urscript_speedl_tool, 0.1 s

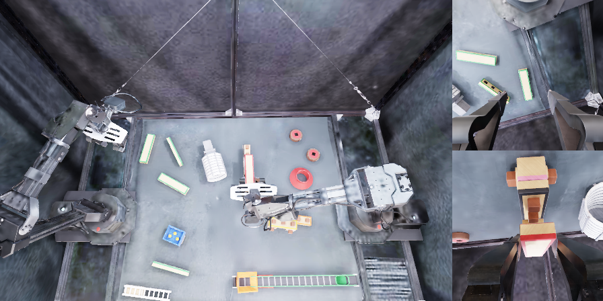R 68 966 302, -6 78 62, -100 -6 -2, 31. L -382 820 373, -1 100 0, -94 -1 34, 55. Camera 1056, -2 92 40, 100 2 0

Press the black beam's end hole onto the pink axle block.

speedl(in_tool([0.015, -0.007, 0.016, -0.02, -0.02, 0.01]), a=5) # right
rq_move(255) # right
speedl(in_tool([0.000, 0.000, 0.000, 0.00, 0.00, 0.00]), a=5) # left
rq_move(14) # left
